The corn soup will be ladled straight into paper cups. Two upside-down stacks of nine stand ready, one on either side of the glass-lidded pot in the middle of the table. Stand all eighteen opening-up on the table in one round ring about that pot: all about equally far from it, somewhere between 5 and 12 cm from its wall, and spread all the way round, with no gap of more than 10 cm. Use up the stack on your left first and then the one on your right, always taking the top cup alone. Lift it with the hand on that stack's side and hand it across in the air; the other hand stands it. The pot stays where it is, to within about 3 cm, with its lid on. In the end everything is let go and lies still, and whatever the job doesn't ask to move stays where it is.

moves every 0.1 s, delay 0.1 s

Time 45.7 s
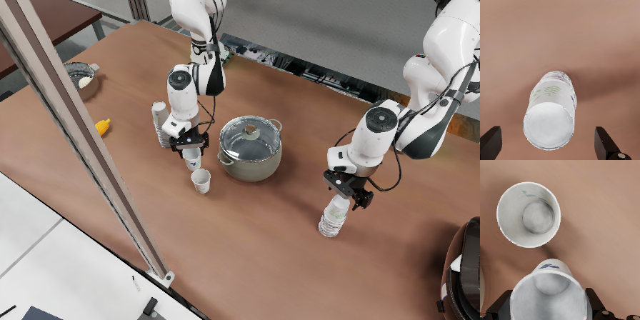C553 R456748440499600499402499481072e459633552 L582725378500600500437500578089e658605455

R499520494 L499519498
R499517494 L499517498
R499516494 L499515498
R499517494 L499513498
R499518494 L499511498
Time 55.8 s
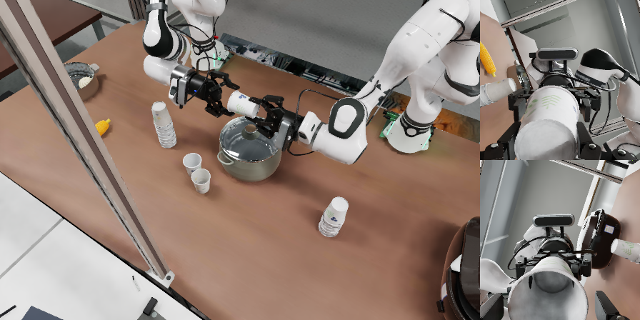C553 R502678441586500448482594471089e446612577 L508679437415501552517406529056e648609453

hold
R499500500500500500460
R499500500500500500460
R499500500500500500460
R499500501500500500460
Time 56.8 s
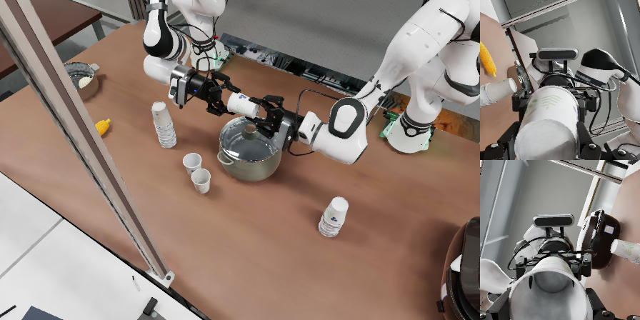C553 R502678441585500448482594471073e446612577 L508679437415501552517406529065e648608453

R486500509 L516500491500500500524
R472506517502499504490 L535503478499500498511
R461513525504498509490 L553506466497501495500
R458519530508496516490 L564511460493501488500
R459520532512496522490 L567513458489501482500
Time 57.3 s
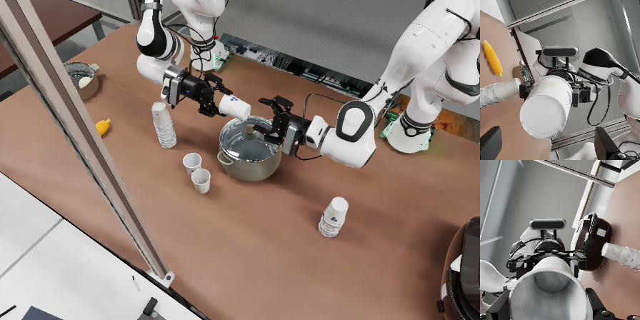C553 R491683442585507447475593473073e445611579 L517681428414506551512406532089e652607454

R465519531514496526490 L562514463486501477500
R470519528515497529490 L556516466484501474500
R473519525515497529490 L552518468483500473500
R473520522515497529490 L550521468483500473500
R472523519515498529490 L549523466483500473500
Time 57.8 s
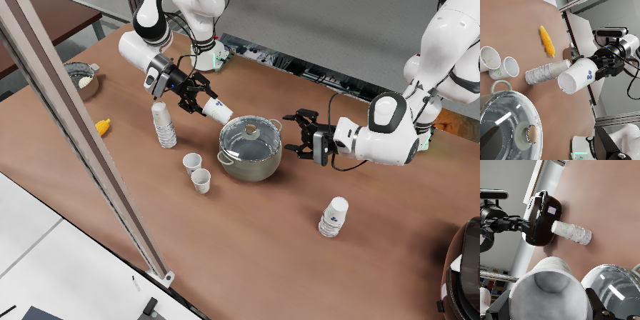C553 R478692449578544456446583486073e446608584 L537686414423543547483415550089e661603460

R472525516515498529490 L549525465483501472500
R473527514515498529490 L548526463483501472500
R473527513515498529490 L546525461483501473500
R473528512515498529490 L544526460483501473500
R473529511515498529490 L544527460484501473500
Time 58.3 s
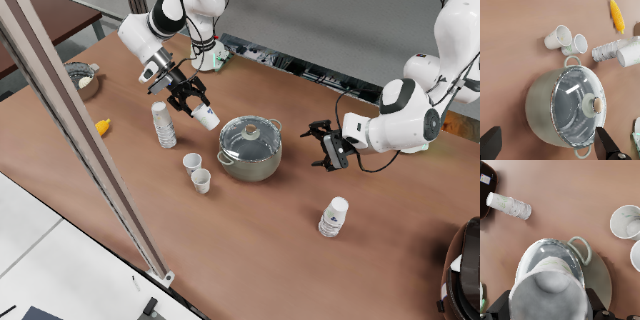C553 R467702454557577470419559498073e448608585 L554695402445576533456440566089e665602464

R474531509515498528490 L543529461484501472500
R474534506514498528490 L543531461484500472500
R475537504514498528490 L541534462484500472500
R476538503514498528490 L539536462484501472500
R479538502514498526490 L536541463486501474500
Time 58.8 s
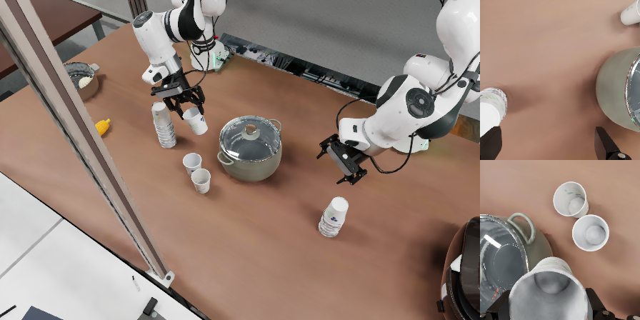C553 R459714458525596486403526502073e449610581 L571704389476596513440475576089e665602463

R482536503513498524490 L533545464488501476500
R483535502511499519490 L527548468491501481500
R484534502510500516490 L522549472494501485500
R485529502507500511490 L515544479497501490500
R487523502505500508490 L512538485499501493500
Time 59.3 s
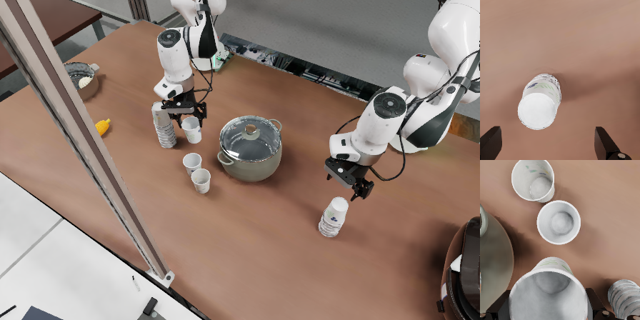C553 R456727459505600497400505502073e450614573 L579718380496600500437498577089e661603459

R489513502504501506490 L509527490500501495500
R489505501502501505490 L509518492500501496500
R491500501501501505490 L509512493500501497500
R491498501501500505490 L509509493499501497500
R492498501501500505490 L509509494500501497500
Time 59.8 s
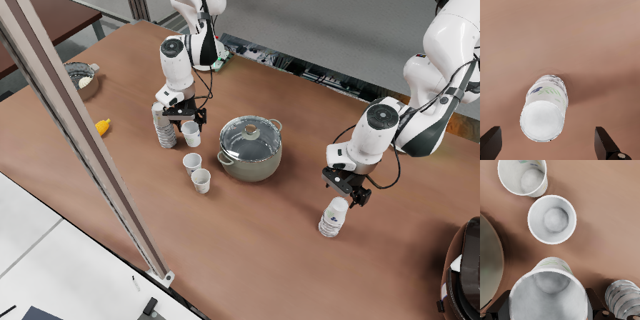C553 R455731459504600499400504502073e450616570 L579722379497600500437498577089e659605456

R492499501501501505490 L509509495500501496500
R494499502502501504490 L508509496500501497500
R496499503502500503490 L505508498
R498499502 L502505500
L500502500
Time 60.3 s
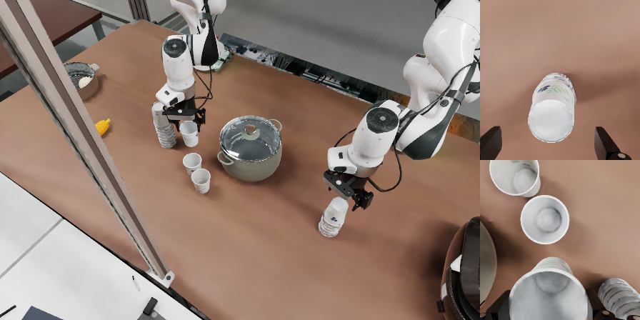C553 R453730459499600500400499502073e451616570 L582724378500600500437500578089e658605455

hold
L499498500
L499498499
L499498499
L500498499
L500498499
L499498499
L499498499
hold
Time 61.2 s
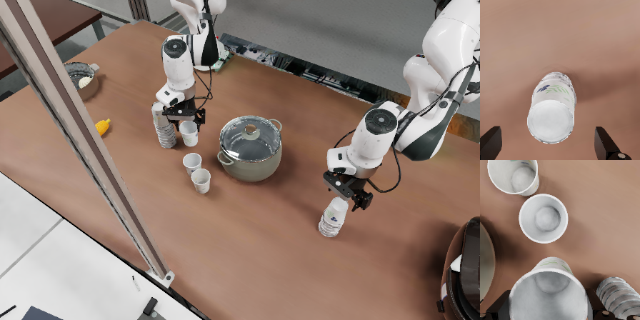C553 R453731459499600501400499502073e451616569 L582724378500600500438500578089e658605454

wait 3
R500508501 L501502501
R500516501 L501504501
R499530502 L501509501
R499542501 L501513501
R499547501 L501518501
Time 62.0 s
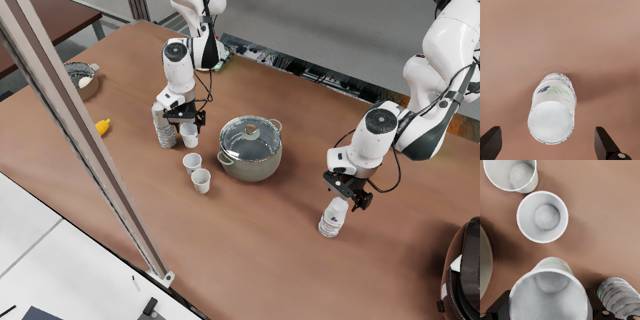C553 R453736459499600502400499502073e450618567 L582725377500600500437500578089e658605454

R499547502 L501522501
R498538503 L500524501
R498529503 L500524501
R498520503 L501522501
R498514503 L501521501
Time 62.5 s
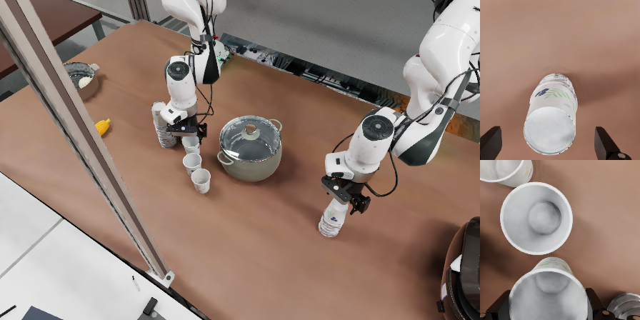C553 R453751459499600503400499501073e449623561 L582731377501600500437500578089e656606452

R499512504 L501519501
R499512504 L501517501
R499513504 L501515501
R499513504 L501513501
R499510504 L501510501
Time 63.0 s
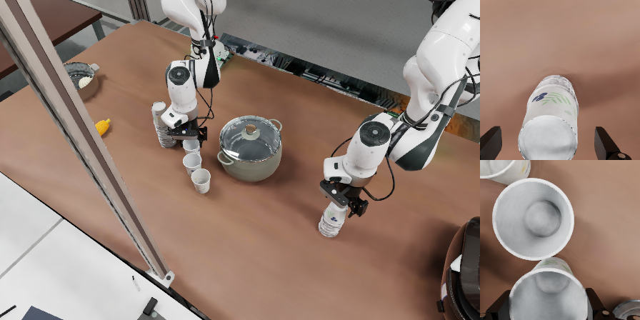C553 R453755459499600502400499501073e449624559 L581735377501600500437500578089e655607450

R499506504 L501508501
R499503504 L501507501
R499501504 L501506501
R499500504 L502505501
R499500504 L501504501
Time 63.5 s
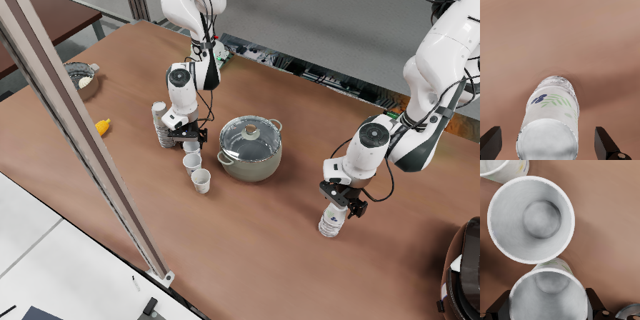C553 R453756459499600501400499502073e449625559 L582736377500600500437500578089e654608450

R499500504 L501502501
R499500504
R498500504
R498500504
R498500503
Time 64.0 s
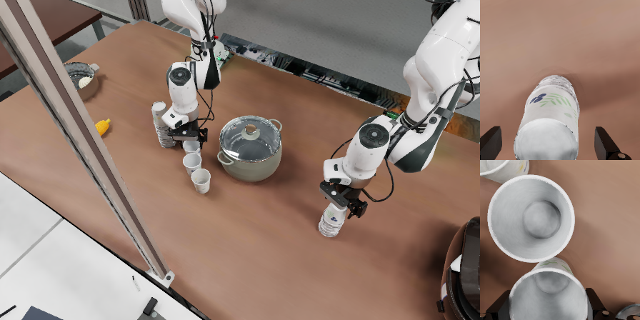C553 R453756459499600500400499502073e449624559 L582737378500600500437500578089e654608450

R499499503
R499500503
R499500503
R500500502
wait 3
R500499501500500500517 L500499500500500500460
R500499501500500500517 L500499500500500500460
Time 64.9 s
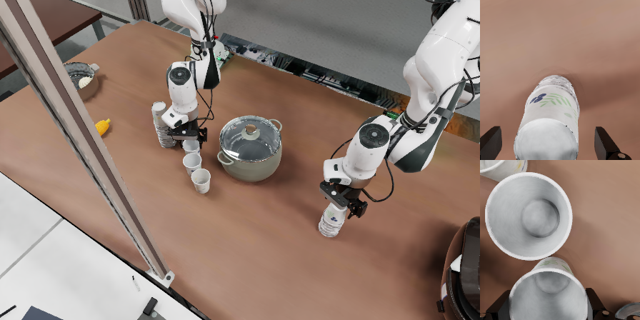C553 R452756459499600500400499502073e449624560 L582737378500600500437500578087e654608450

R500499501500500500517 L500499500500500500460
R500498500500500499511 L500499500500500500460
R501490497 L500499500500500500460
R501482496 L500499500500500500460
R502466496 L500490500500500500460
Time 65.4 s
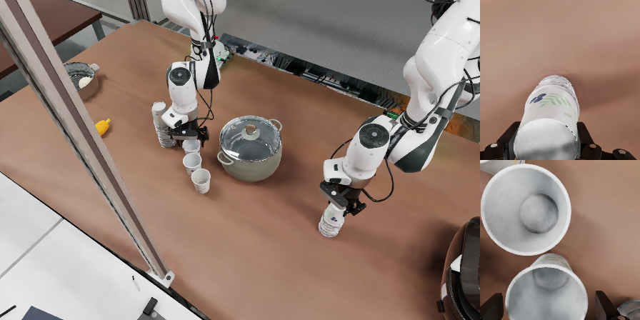C553 R452756461499600501400499502089e449623561 L582737378500600500437500578056e655607450

R503453496498500497500 L500480500
R507442495495501490500 L500457500
R511437494492502483500 L501436501
R513442495490501477500 L495420508502500501490
R512449498488501475500 L488412515503500504490
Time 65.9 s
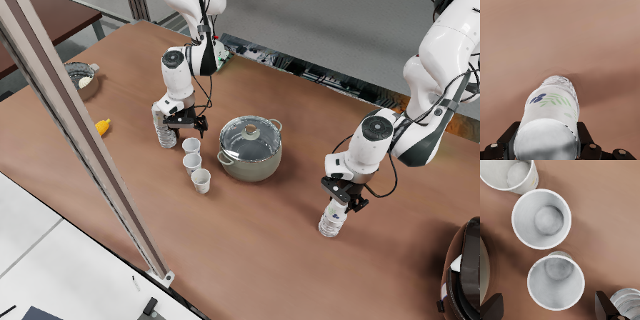C553 R454737459509599495401509504089e449617569 L581724376501600499437501578056e658605454

R513455499487501474500 L473425529508500512490
R515458497486501474500 L460440540514500519490
R516459494485502474500 L454459545518502525490
R517459491484502474500 L453470544519503527490
R518459490484502475500 L453475541519503529490
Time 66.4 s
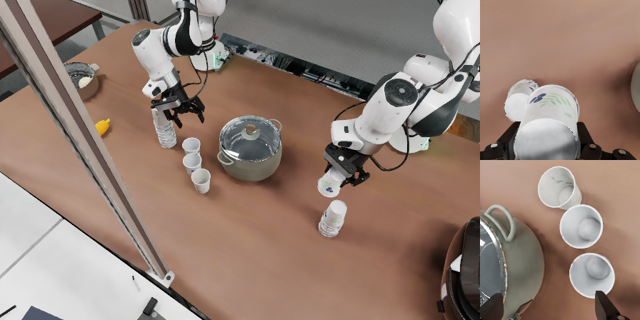C553 R459722459541589480409542503089e446611579 L569701388480597511438478576056e663602462

R519458491485502475500 L455476541519503529490
R520457491485502474500 L456476541518502530490
R520455491485502474500 L457476542518502530490
R520455490484502474500 L457476543517502530490
R520456489484503475500 L457476544517502530490
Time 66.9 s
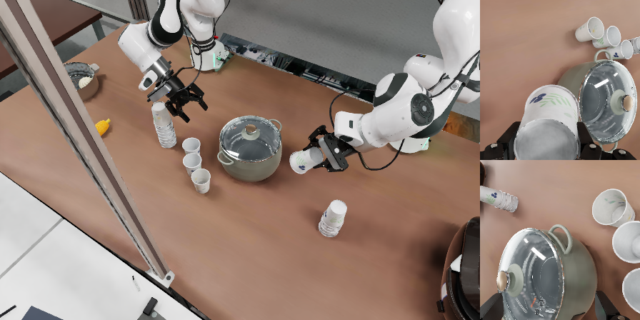C553 R467708457566567466428569497089e445609584 L551694401448579532453442566056e664602462

R521457488484503475500 L456476543517501531490
R521457488484503475500 L455477542517501531490
R522457487484504474500 L454479539517500531490
R521457486484504474500 L453481537517500531490
R520460486485504475500 L451483534517500531490
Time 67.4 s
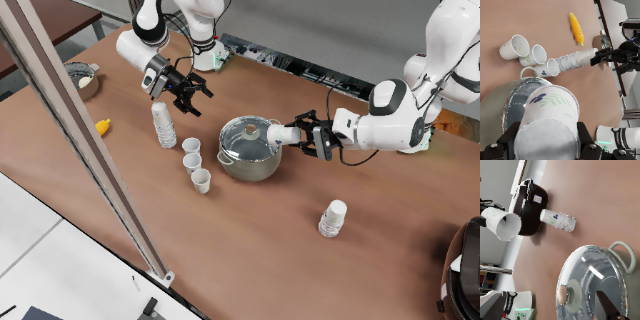C553 R477695454582536456454587486089e445608585 L535685418425546547480416550056e662603461

R520462485485504476500 L450484533516500531490
R520465482486504479500 L449486531515499529490
R520467480487505481500 L448486529513499527490
R519472477490504485500 L451487526510498521490
R518475477491504488500 L453487522507498517490
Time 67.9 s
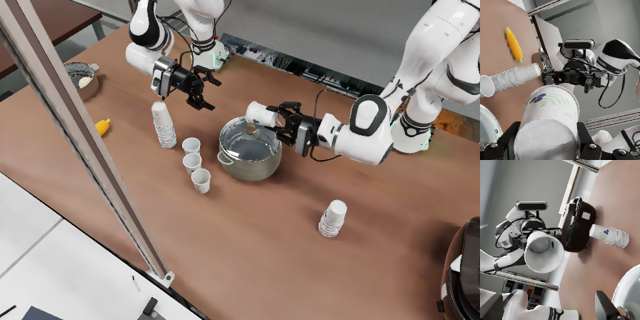C553 R488683453587510451475594475089e445608585 L519682433416512554508406532056e655606456

R514481477493503491500 L460487513504498512490
R510485477494503494500 L466487507502498509490
R504489478495503495500 L475489499501497507490
R499490478495504496500 L482491494501497506490
R496492479495504497500 L486493491500496506490
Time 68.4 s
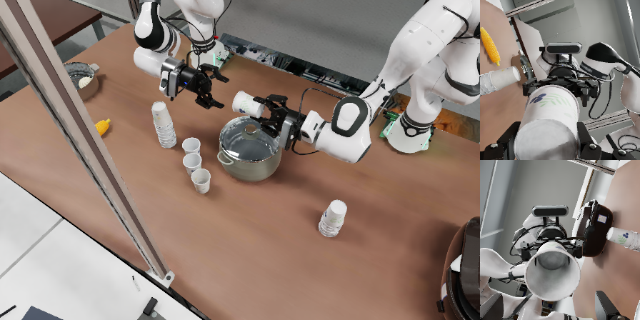C553 R493680452587504451480594473089e445609584 L511680439417504555514405528056e650608454

R496493479496504497500 L488494491500496505490
R496493479496503497500 L488494491500496505490
R496493479496503497500 L488494492500496505490
R496495482496503498500 L490496493500497504490
R497498486498502499500 L492498495500498503490
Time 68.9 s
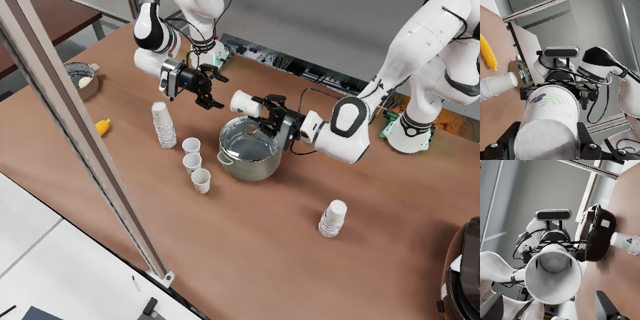C553 R493678449586501449482594471089e444609583 L509679438415501553516406529056e649608454

R498500491 L496500497
R498500496 L498500498
hold
R499498502 L501499499
R499499503 L502498500
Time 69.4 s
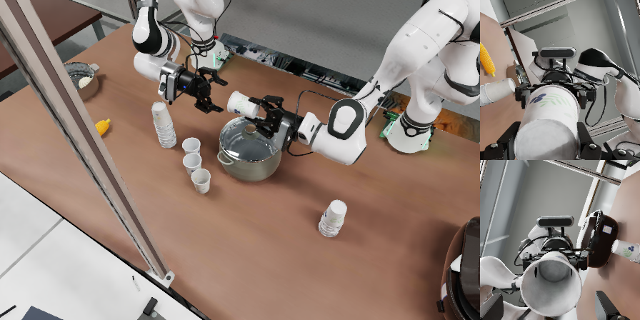C553 R492678445585500448482594470089e443610581 L507679437415500552518406529056e648609453

R499499504 L502499500
R499499504 L502499500
R499499504 L502499501
R500499504 L502499501
R500499504 L502499501
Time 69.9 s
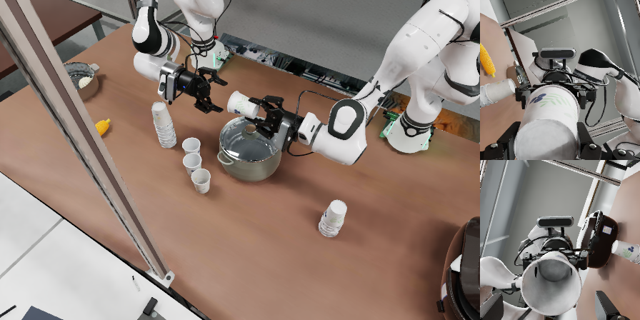C553 R492678445585500448482594470089e443610581 L507679437415500552518406529056e648609453

R501499504 L502499501
R501499504 L502499501
R501500504 L502499501
R500501504 L502499501
R500502504 L502499501
R500502503 L502499501
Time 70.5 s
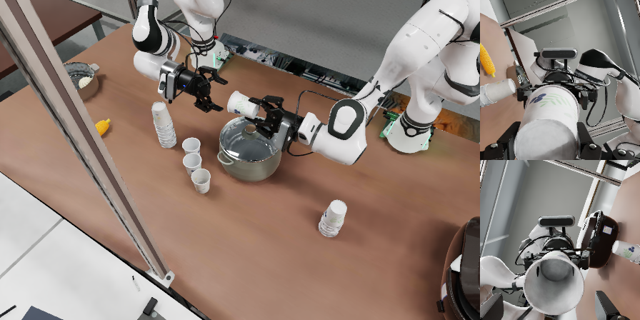C553 R492678446585500448481594470089e443610581 L507679437415500552518406529056e648609453

L502499501
L502499501
L502500501
L502500501
R505500495 L502501501
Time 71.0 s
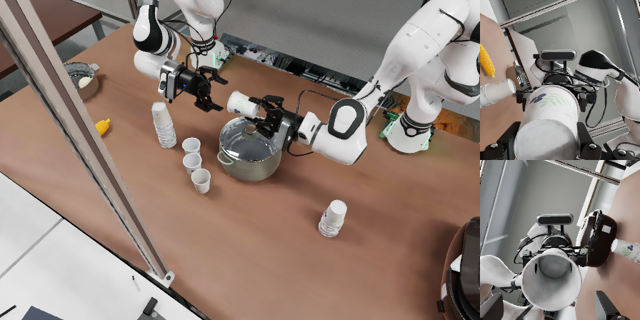C553 R492678447585501448481594471089e444610582 L507678437415500552518406529056e648609453

R510500491 L502501501
R515500488 L502501501
R519499484
R520498481
R520498479
R518499478
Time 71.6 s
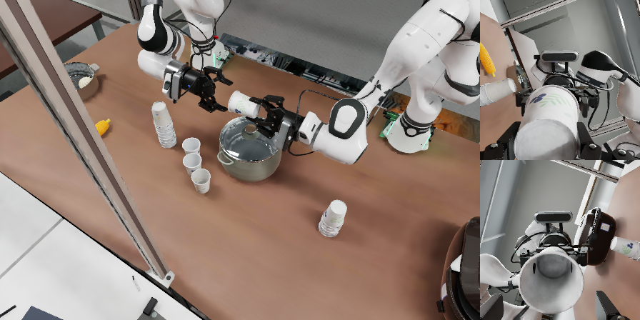C553 R497678446586503448480594471089e445610581 L508679437415500552517406529056e648609453

R516500478499500497500
R512501480499500497500
R508502481499500497500
R505502482499501497500
R504502483499501497500
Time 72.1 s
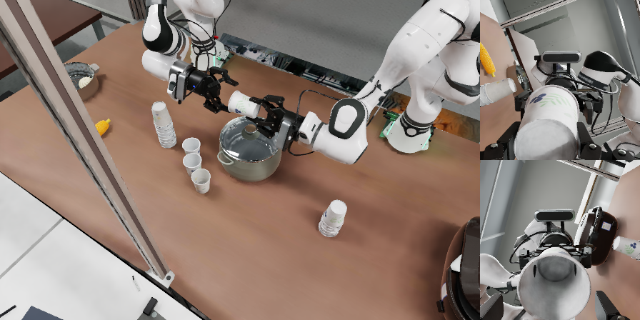C553 R501678444586503449480594471089e445610580 L508679437415500552517406529056e648609453

R504501484499501497500
R504501485
R504502486
R502503490
R500503494
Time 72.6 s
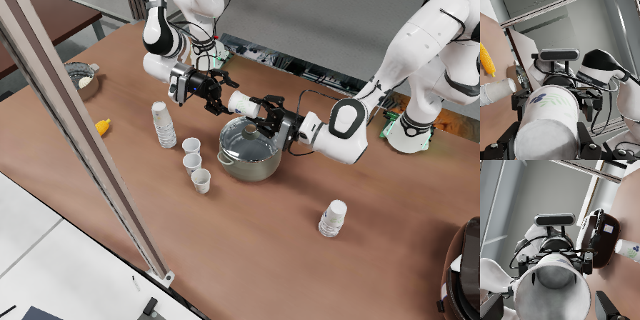C553 R502678441585500448482594471089e444612578 L508679437415500552517406529056e648609453

R499501497
hold
R499498502
R500497503
R500498504
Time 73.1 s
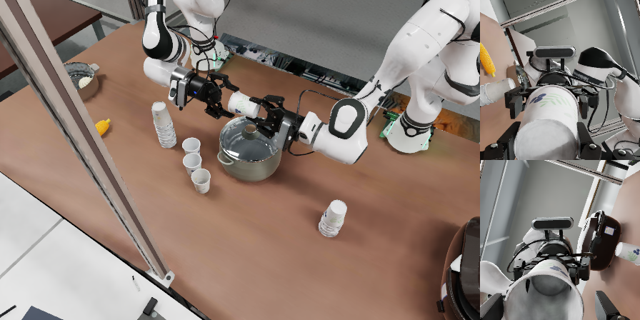C553 R502679439585500448482594470089e443613576 L508679437415500552517406529056e648609453

R500498504
R500498504
R499498504
R500498504
R500498504
R500500504
R500501504
R500502504
R500502503
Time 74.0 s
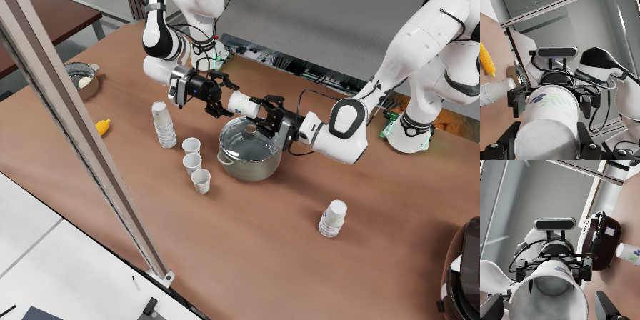C553 R502678440585500448482594470089e444612577 L508679437415500552517406529056e648609453

R500501502
hold
hold
hold
hold
R500499500500499500460
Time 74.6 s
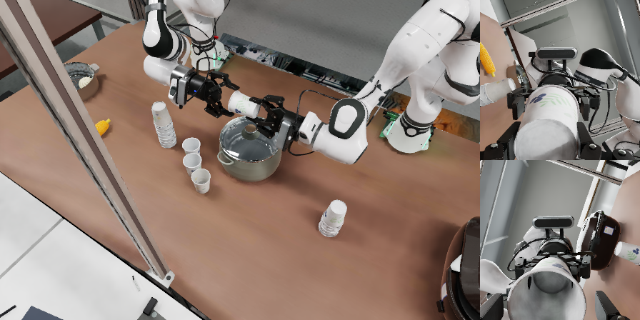C553 R502678440585500448482594470089e444612577 L508679437415500552517406529056e648609453

R500499500500499500460
R500499500500500500460
R500500500500500500460
R500500500500500500460
R500500500500500500460
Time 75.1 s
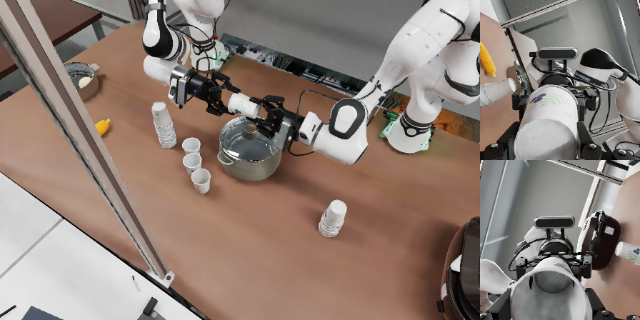C553 R501678440585500448482594470072e444612577 L508679437415500552517406529056e648609453

L499499501500501500533
L499499501500501500533
R493500504 L507499496500501500533
R486500508 L515500490500500500524
R472506520503500504490 L533504477498500497511
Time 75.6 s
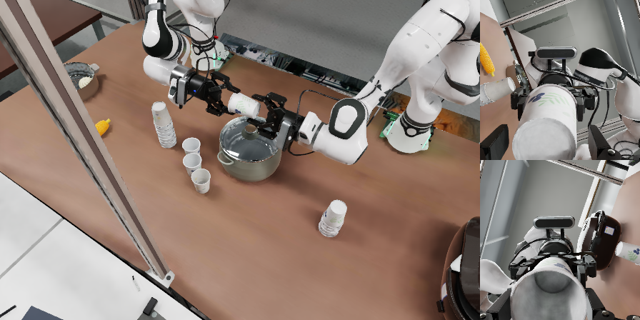C553 R501678440585500448482594470072e444611578 L509678436415500552518406528090e649608453

R461513530506500508490 L550508466497500495500
R458519536511501515490 L560513461492500487500
R461521538515501520490 L564515460489499481500
R467523537518502524490 L559516464485499477500
R471524534519502527490 L553516467483498474500
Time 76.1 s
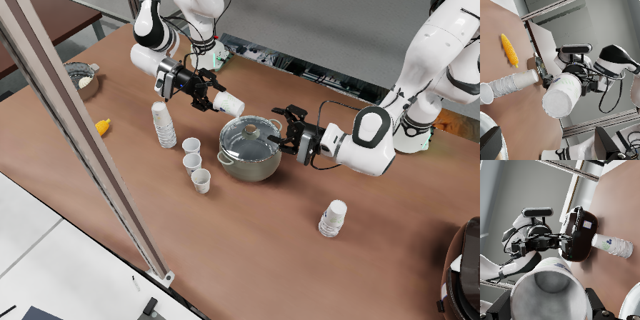C553 R487684450583519448468593483072e447608586 L527684421417519553503407537089e655606454

R473526532519503528490 L548518469482498473500
R472528530518503528490 L546521469482498473500
R472530528518503528490 L545523467482498473500
R474532526518503528490 L545525465483498474500
R475533524518503527490 L543525464483499474500
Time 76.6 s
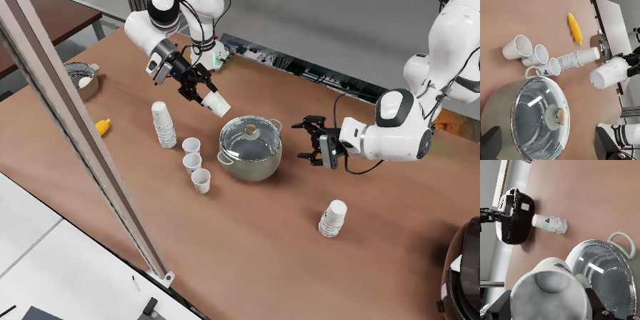C553 R476693461568558455438578506072e453604597 L546692409432559544471423557089e663603461

R476533523518503527490 L542525463483499474500
R477534521517502527490 L539526462482499474500
R477534520517502527490 L538526462482499475500
R478534518517502527490 L536528463482500475500
R478534517517502527490 L535529464483500475500
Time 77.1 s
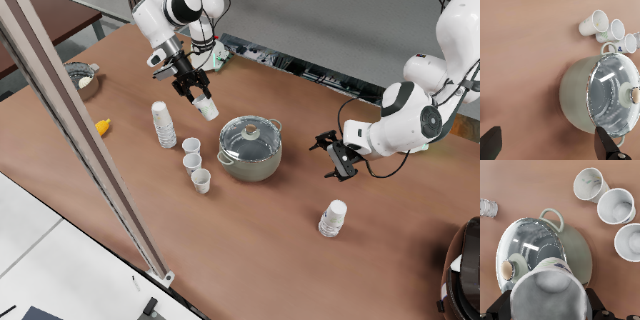C553 R467705471542586473417549526072e456603599 L564703395458587527448453571089e665602462

R480535514516502526490 L533531465483500474500
R482537510516501525490 L530535466483501474500
R485540507515501522490 L525540467485501477500
R488541503515500519490 L521545468487501479500
R492541498512499514490 L515548473491501485500
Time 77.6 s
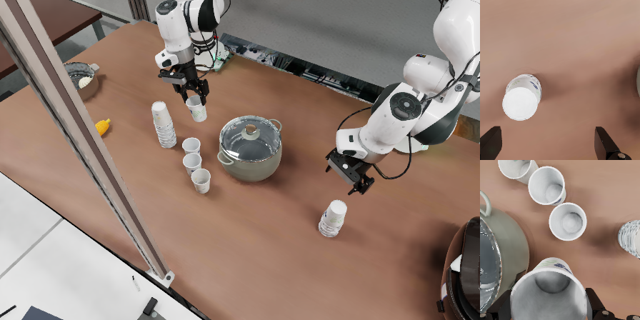C553 R458718480509599491408512537072e456604596 L579714383491599506437490577089e663603460

R495539493509499510490 L510548478494501489500
R498533489506498505490 L503542486496501494500
R500527487504498503490 L500535491498501497500
R501517485502498501490 L498523495
R502509484 L498514497
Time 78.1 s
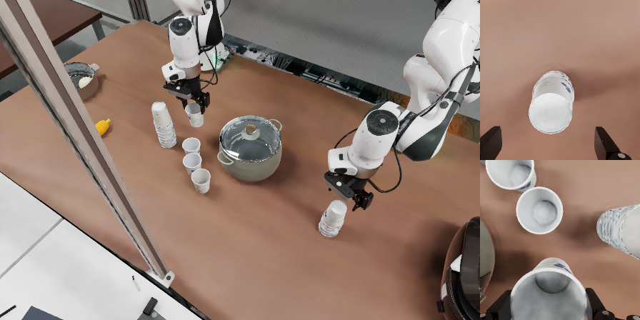C553 R456729483500600501408500538072e452606589 L582727378500600501437499577089e658605454

R502505484 L499508498
R502503485 L499506498
R502503485 L498506498
R503504487 L498506498
R502504490 L498506499
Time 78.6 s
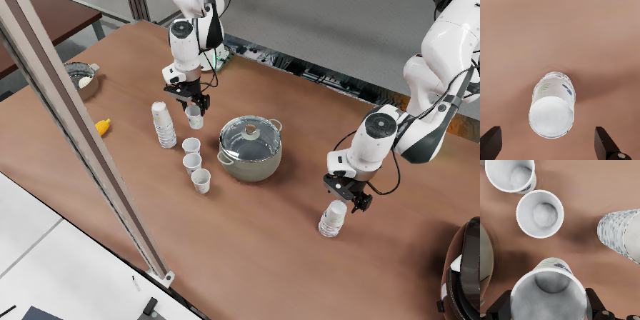C553 R457729480500600500407500537072e451607587 L582727377500600500437500577089e657606453

R501503494 L499505500
R500501498 L499504501
L499502501
R499498502
R499497503
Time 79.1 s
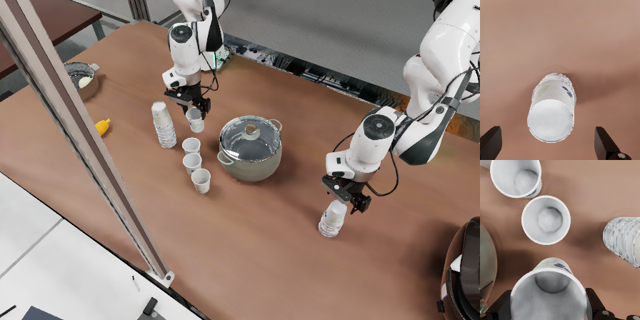C553 R457731478501600500407501536072e449608584 L582729378500600500437500578089e657606453

R499498503
R499498503
R499498503
R499498503
R499498503
R499498503
R499498503
R499499503
R500500504
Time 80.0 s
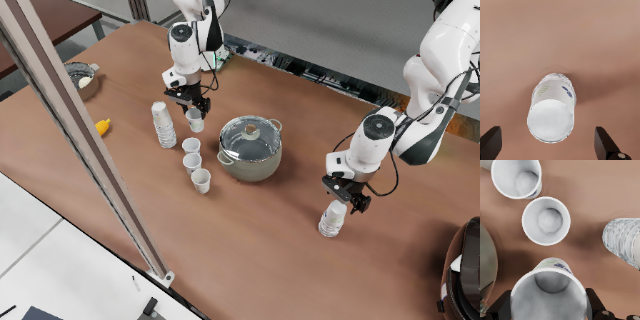C553 R457730478500600500407500536072e450608584 L582729378500600500437500578089e657606453

R500501504
R500501504
R500501502
hold
hold
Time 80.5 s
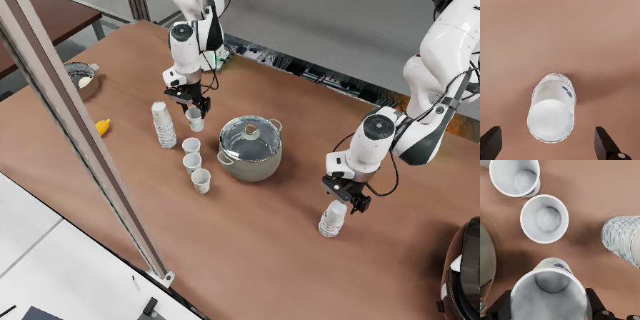C553 R457730479500600500407500536072e450608585 L582729378500600500437500578089e657606453

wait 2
R500508500 L500501500
R500516500 L500503500
R500530500 L500508500
R499542499 L500513500
R500549497 L500518500
R501552495 L500522500
